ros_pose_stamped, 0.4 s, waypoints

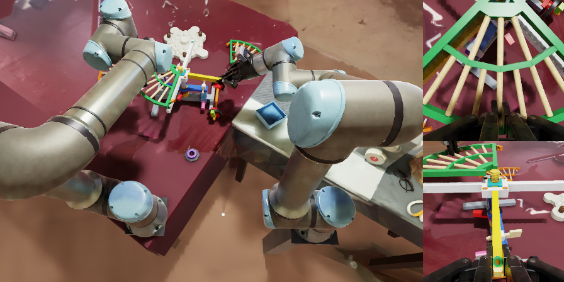R 497 36 184, 16 74 -65, 98 -21 0, 13. L 443 329 219, 2 -1 -100, -83 -55 -1, 8. Camera -198 44 975, 47 3 -88, 3 -100 -1
right_pose: {position: {x: 0.4971, y: 0.0361, z: 0.1838}, orientation: {x: -0.708, y: -0.569, z: -0.325, w: 0.262}}
right_gripper: {position: 0.0132}
left_pose: {position: {x: 0.4433, y: 0.3289, z: 0.2191}, orientation: {x: 0.881, y: -0.473, z: 0.012, w: 0.001}}
left_gripper: {position: 0.0079}

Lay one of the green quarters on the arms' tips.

right_pose: {position: {x: 0.4971, y: 0.0360, z: 0.1838}, orientation: {x: -0.708, y: -0.570, z: -0.324, w: 0.263}}
right_gripper: {position: 0.0003}
left_pose: {position: {x: 0.4435, y: 0.3293, z: 0.2138}, orientation: {x: 0.881, y: -0.473, z: 0.011, w: 0.002}}
left_gripper: {position: 0.0000}
